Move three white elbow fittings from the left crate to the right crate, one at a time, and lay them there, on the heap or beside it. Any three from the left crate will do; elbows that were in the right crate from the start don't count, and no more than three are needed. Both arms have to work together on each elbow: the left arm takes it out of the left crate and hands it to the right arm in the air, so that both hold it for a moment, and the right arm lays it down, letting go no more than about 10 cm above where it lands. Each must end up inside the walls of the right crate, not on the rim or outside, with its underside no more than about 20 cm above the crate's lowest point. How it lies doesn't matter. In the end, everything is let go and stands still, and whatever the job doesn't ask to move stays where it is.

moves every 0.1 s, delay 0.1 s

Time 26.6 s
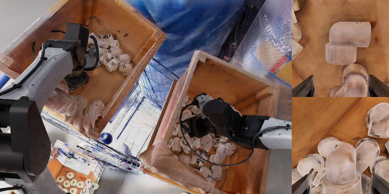C565 R537678312452578539585531542068 L429658343458587525555546430060

L503511514501504495500
L503508513503503496500
L503507513503502496500
L502507512503501497500
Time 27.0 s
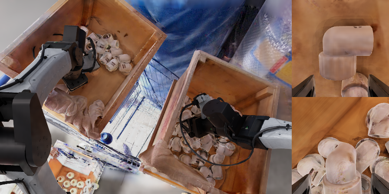C565 R537678312452578539585531542068 L428662345461589524554543428060

L502508509502501497500
L502508509502501497500
L502507508502501497500
L503507507502501497500
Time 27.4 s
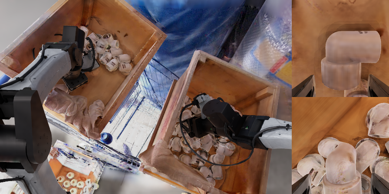C565 R537678312452578539585531542068 L427664346461589525555544428060

L504506506501501497500
L504505505501501497500
L504504504
L504503505
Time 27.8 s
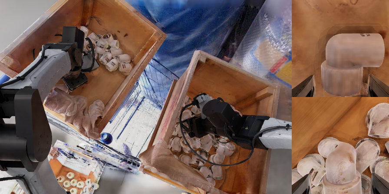C565 R537678312452578539585531542068 L427665346462589525555543428060

L504503504
L504502504
L503501502
L502500502
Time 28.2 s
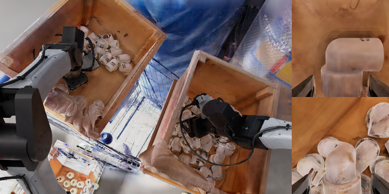C565 R537678312452578539585531542068 L428666347463589525555543428060

hold
hold
hold
L500499501500500501492
L500499501500500501492
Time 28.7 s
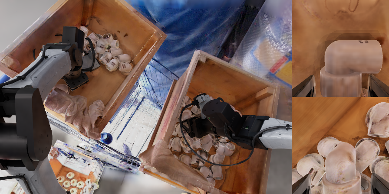C565 R537678311452578539585531542068 L428666347464590526555543428060

L500499501500500501484
L499498501501500501484
L499497501501500501484
L499497501501500501484
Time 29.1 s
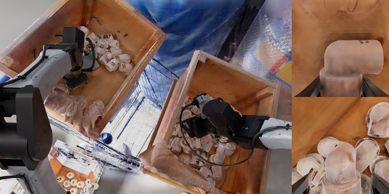C565 R537678311452578539585531542068 L428666347464590525555542428042

L499497501501500501492
L499498501501500501492
R502496498 L502490499502501500492
R504493496500499501500 L504483498503501500490
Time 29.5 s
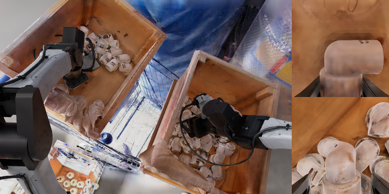C565 R537678311452578539585531542068 L428666347464590525555542428041

R508487493500498501500 L509470496505503499490
R512480490501496502500 L515456493507505498490
R510479492501496502500 L515456493507505497490
R510472492501494503500 L523449489510507495490
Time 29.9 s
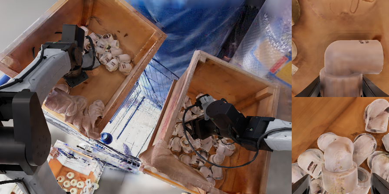C565 R539676309451578538585532543068 L430660347465589529554545429041

R512469492501493503500 L529448486510509494490
R515466491500491502500 L539445483511512492490
R513462492501490503500 L545442484513514491490
R511462493501490503500 L549447484514514489490
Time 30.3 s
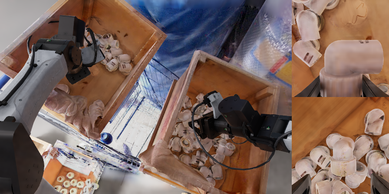C565 R542665308447576537581534548068 L438644345471586543549552430041

R510464492500489502500 L550453482513514489490
R510466493500489502500 L553459482513514489490
R508463494500489503500 L555460482514514488490
R505461497501489504500 L552464484514513488490
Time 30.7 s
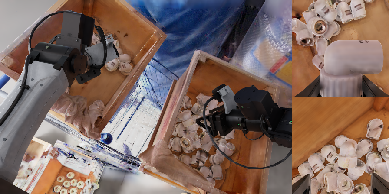C565 R546655307442574533576536554068 L453630341485581557542558430041

R502460498502490505500 L547467486514511488490
R501464497502490504500 L540471489513509489490
R501466496501491504500 L540474489512509489490
R502466496501491504500 L542474489513510488490
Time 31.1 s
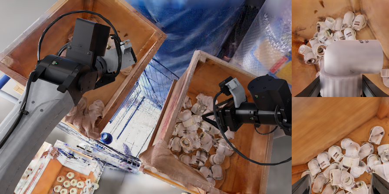C565 R547645308437572529571538560068 L467623336498575566537562431041

R502466497502491504500 L542475489513509488490
R503464498502491505500 L544475488513510488490
R502463497502491505500 L545475488514510487490
R502465497502491505500 L542477489514509488490
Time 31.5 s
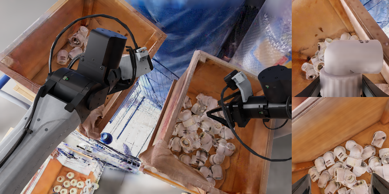C565 R548637308434570526566539564068 L480619332510569572533565432041

R502464496502491505500 L543479488514509487490
R503464495502491505500 L544478489514510487490
R503465495502491505500 L542479489514509487490
R503464495502491505500 L543478489514509487490
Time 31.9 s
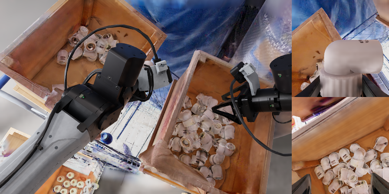C565 R549630308431568523562540568068 L491619327522563574530568433041

R503464495502490506500 L543478489515509487490
R503465494502490506500 L542477489514509487490
R503465493503490506500 L542478489514509486490
R502464493503490506500 L543478489514509486490
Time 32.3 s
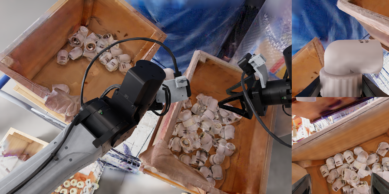C565 R550621309426565518555542572068 L507619322536554576525572436041

R502464493503490506500 L542480489514508487490
R501467493503489506500 L542482489513508487490
R500473493502490506500 L538484491512508488490
R499479493501490505500 L533486493511507490490
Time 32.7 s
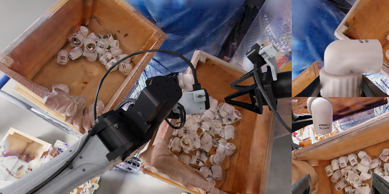C565 R550612309423561515548542577068 L519617317547544576525576440041

R499485494501492504500 L524486495509505491490
R497489495501492503500 L520485496508504492490
R496494496500493503500 L517486496507504492490
R495495497500494503500 L517488495507504493490
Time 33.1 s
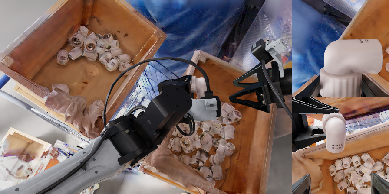C565 R550608308420559511542543580068 L526616315553537576525579443041

R495498499500494502500 L515490495506503493490
R495499500500495502500 L514491495505503494490
R495500501499495502500 L510491497504502494490
R495501500499496502500 L510491497504502494490
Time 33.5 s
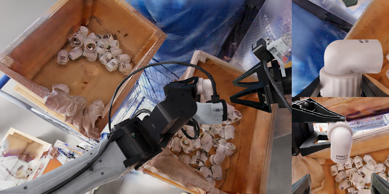C565 R550607307419558509539543581068 L530616314556534575525580445041

R495502501499496502500 L510491497504503494490
R494502501499496502500 L511492495504503495490
R494502501500496501500 L509493496504503495490
R495501501500496501500 L507493497503502495490
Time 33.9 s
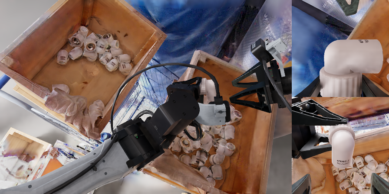C565 R549607307419558507538543582068 L532615313558532575526580446041

R496500501500497501500 L505493498503501495490
R496500500500497502500 L504492498503501496490
R496500500499497502500 L503492498503501496490
R497500501 L503493498502501496490
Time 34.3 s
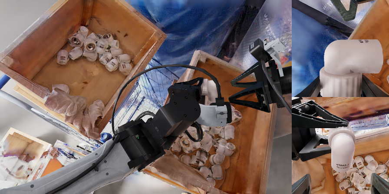C565 R549608307418558506537543582068 L533615313558531575526581447041

R497500502 L503494499502501496490
R499499501 L502494499501501497490
R499498500 L501495499
R499498500 L501497499
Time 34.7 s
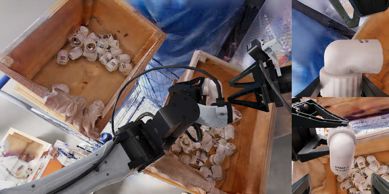C565 R548608307418557504535545582068 L533614313559528575528581448041

R499498501 L501498499
R500498501 L500498499
hold
hold
hold
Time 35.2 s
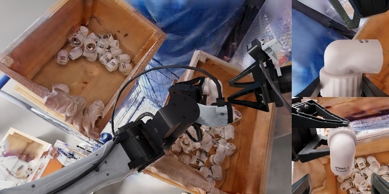C565 R548608307418557504535544583068 L533614313559528575528581448041

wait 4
R496505499499501499492
R491511498498502499492
R491511498498502499491
R489516500497503499495
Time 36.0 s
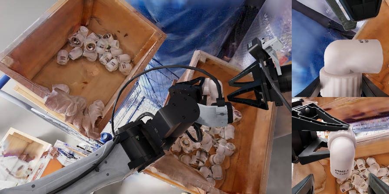C565 R548607308417556505534544583061 L534614313560528575528580448041

R489521500497503497500
R489524500496503497500
R489524500496503496500
R491522500496503496500
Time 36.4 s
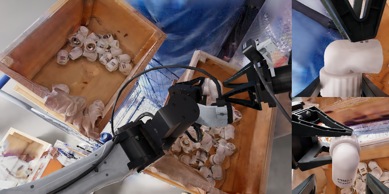C565 R544608307416554505534544583056 L533614313560528575528580448041

R491521501497503496500
R491520501497503497500
R492520501497503497500
R494519500497503497500
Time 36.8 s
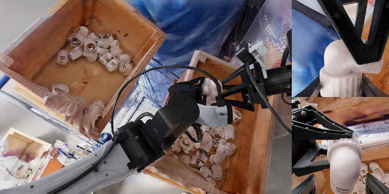C565 R542610308416554505534544583056 L533614313560528575528580448041

R497518500497502496500
R498517499497502496500
R499516499497502496500
R499516499497502496500
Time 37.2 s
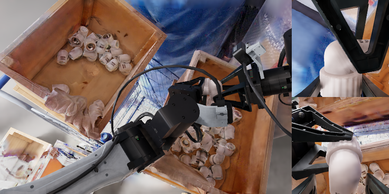C565 R541611308416554506534544583056 L533614313560528575528580448041

R499515499497502496500
R499514499497502497500
R500511500497502498500
R501506500
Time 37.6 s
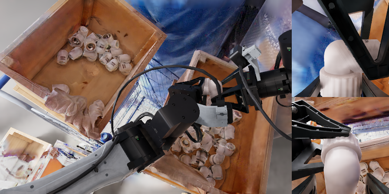C565 R541614308418557506537545581056 L533614313560528575528580448041

hold
hold
R500498500
hold
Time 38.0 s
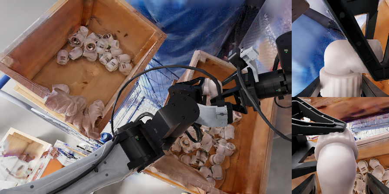C565 R541615308418557506538546580056 L533614313560528575528580448041

hold
hold
R500499499501499500492
R500499499501499500492
R500498499500499500484
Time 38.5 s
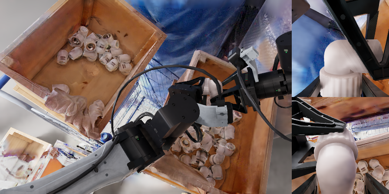C565 R541615308418557506538546580051 L533614313560528575528580448041

R500498499500500500484
R500498500500500500484
R501499501501500500484
R501499501501500500484
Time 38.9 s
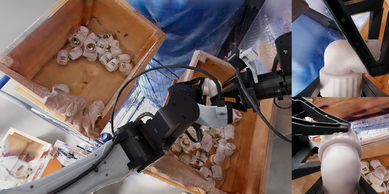C565 R540615307418557505537546581032 L533614313560528575528580447041

R501499501500500500492
R501499501500500500492
R500499500501500500492
hold
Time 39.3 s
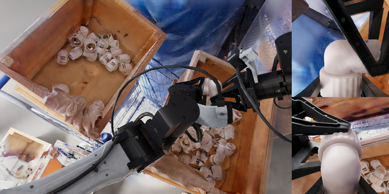C565 R540615307418557505537546581032 L533614313560528575528580447041

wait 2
L501499500501500499518
L501499500501500499518
L500500500501500500513
L499504500
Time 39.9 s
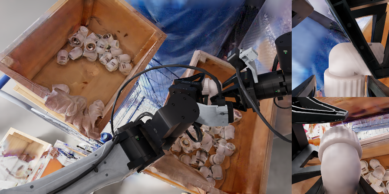C565 R540615307418557506537545581032 L534613313560526575529581449058

L499505499
L499505499
L497504496498499504500
L494503493496499506500
L487502490493497510500
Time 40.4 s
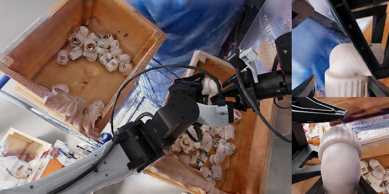C565 R540615307418557506537545581032 L534613313560527575529581448058

L480500489491495513500
R502498499499500499490 L468504495488492517500
R504498499498501498490 L458510500486490521500
R507500497496502496490 L450517507485488523500
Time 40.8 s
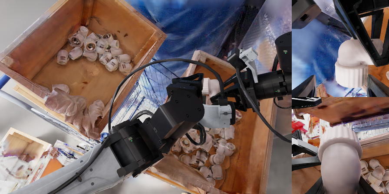C565 R540616307418558506538546581032 L530608310556536575523580444058

R508500496495503494490 L444522511484488523500
R507498497496504495490 L453524509486490520500
R507502496495505494490 L454524508486491519500
R508509494493505493490 L454521507486492519500
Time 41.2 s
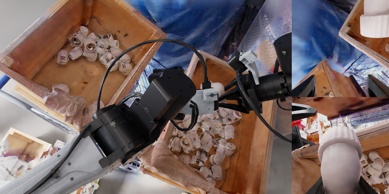C565 R543617306422562504541546578032 L516608314541551575517577438058

R508508494493505493490 L459518507487493517500
R508513492493505492490 L458520509486493517500
R507517489492505491490 L458525508484494519500
R506517490493505492490 L463528508484495518500
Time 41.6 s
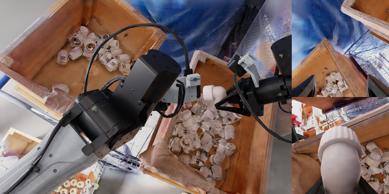C565 R545621304427568504547547574032 L504606318528561575516574434058

R507522489492505491490 L462529508483495518500
R509528488491506490490 L460529507481496519500
R509525489491505490490 L464527505483496516500
R509527488491506490490 L462528505482496517500
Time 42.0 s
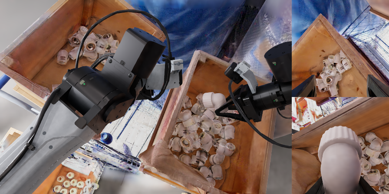C565 R546626301432573502553547570032 L493608323514571569513568428058

R509529487491506489490 L461530505480496518500
R508528488491505490490 L466527505482497516500
R508530487491505490490 L463529505481496516500
R508532488491505489490 L461531503479496516500
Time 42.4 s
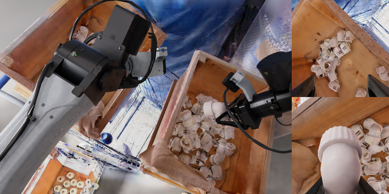C565 R548631298438578500559547566032 L482611328502579562510561422058

R508532489491505489490 L466528503481497514500
R508534488491505489490 L464531503480496515500
R509537487490506488490 L462534501479496516500
R508535488491505489490 L466530501481497515500
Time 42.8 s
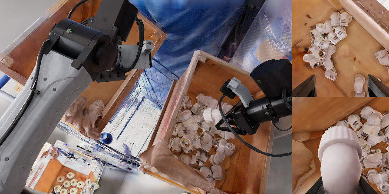C565 R550636295442582497563546562032 L474614332492584553509554416058

R508535488490505488490 L461532501480496516500
R509536487490506487490 L459533500479496516500
R509533488491505488490 L463530499481496514500
R510537485490505487490 L460534497480495515500
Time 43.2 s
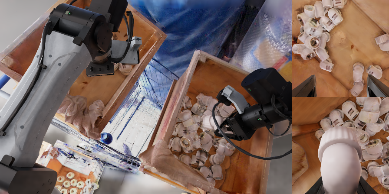C565 R551645292450586493569545557032 L463620337479589541509543410058

R510538485490506487490 L459535495479495516500
R510535487491506488490 L463531495480496515500
R509536486491506487490 L461533493479495515500
R508536487491506487490 L459534490478495515500
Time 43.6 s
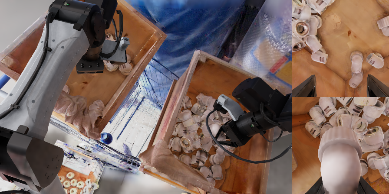C565 R552652289457589489574542552032 L453627339468590529511534407058

R507534487492505488490 L462531489480496514500
R507537487491505488490 L460534486479495515500
R506538487491505488490 L459535484479495516500
R505535488492505489490 L462533483480496515500
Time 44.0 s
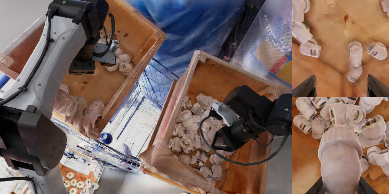C565 R553660286463592485579539548032 L443633341458589518514526405058

R504535488493505489490 L462535481480496515500
R502532490494505490490 L465535478480496514500
R501530491495505491490 L469534478481497513500
R503525494496504492490 L476529481483498510500
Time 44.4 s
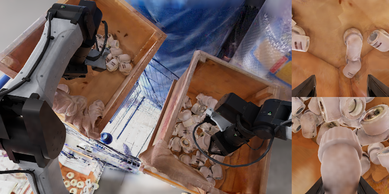C565 R552668283469593481582536544032 L434639339448585508517520403058

R502521495496504494490 L479526482485499509500
R503519496497503494490 L481524483487499509500
R502519495497503494490 L482525482486499509500
R503518494497503494490 L483523482487499508500
